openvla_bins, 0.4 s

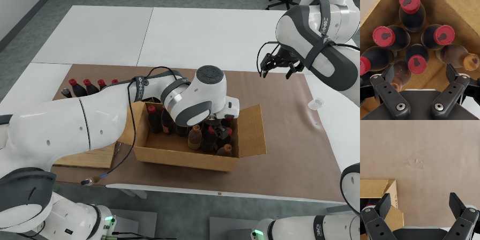R 390 -175 733, 3 52 85, 99 8 -8, 88. L 136 38 750, 17 45 88, 56 69 -46, 87. Camera 871, -1 -52 -85

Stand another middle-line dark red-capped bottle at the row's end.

128 128 128 128 128 128 255 128 128 128 128 128 128 255
